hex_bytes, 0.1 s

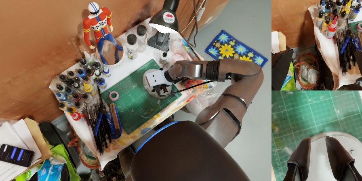R 67 680 191, -55 81 -20, -33 0 94, 21. L -243 524 -102, -21 58 79, 96 -6 29, 82. Camera 739, 0 97 25, 100 0 0

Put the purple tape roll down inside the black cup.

8EF8218AF75D8078E5BFB800800800800800800000
